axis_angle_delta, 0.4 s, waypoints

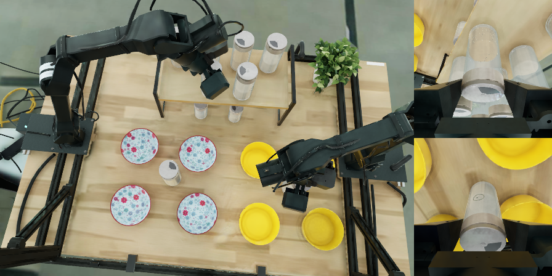R -101 -252 95, -7 -29 -95, 98 -21 -1, 56. L 148 25 249, 26 -42 -87, 84 54 -1, 56. Camera -272 15 926, 32 1 -95, 8 -100 2

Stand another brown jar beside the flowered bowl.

right position: 0.0 0.0 -0.2; rotation: -0.27 -0.95 0.15 0.2; gripper: 8.0
left position: 0.0 -0.1 -0.1; rotation: -0.78 0.62 -0.04 0.3; gripper: 1.6
